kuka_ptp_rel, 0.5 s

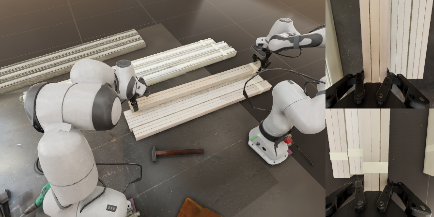R joints 78 -45 -113 -123 -54 128 -90, 446 -769 79, 1 3 -100, 100 -4 1, 64. L joints -34 20 3 -125 -2 146 62, 485 159 79, 1 -1 -100, -100 4 -1, 64. Camera -158 260 979, 51 -23 -83, -42 -91 0

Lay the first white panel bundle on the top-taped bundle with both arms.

R: PTP_REL {A1 0.08, A2 0.11, A3 -0.09, A4 -0.04, A5 0.12, A6 0.09, A7 -0.02}
R: GRIP(24.3)
L: PTP_REL {A1 0.11, A2 0.09, A3 -0.01, A4 0.19, A5 -0.03, A6 0.01, A7 0.17}
L: GRIP(23.5)
